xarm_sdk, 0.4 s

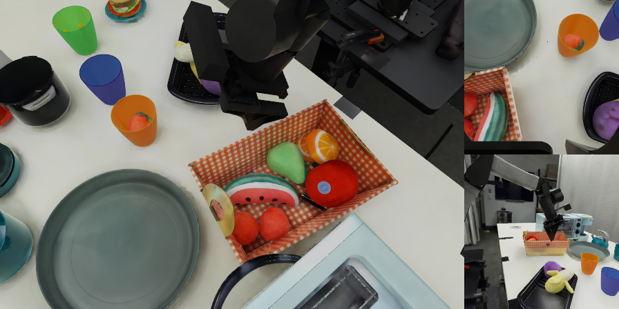R 478 30 133, 41 -25 -87, -45 -89 4, 62. Camera 698 233 556, -31 -34 -89, -75 66 1
arm.set_servo_cartesian([478.1, 29.5, 133.1, 177.2, -28.9, -25.7])
arm.set_gripper_position(712)

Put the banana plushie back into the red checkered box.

arm.set_servo_cartesian([461.3, -12.0, 142.0, 180.1, -29.7, -16.8])
arm.set_gripper_position(706)
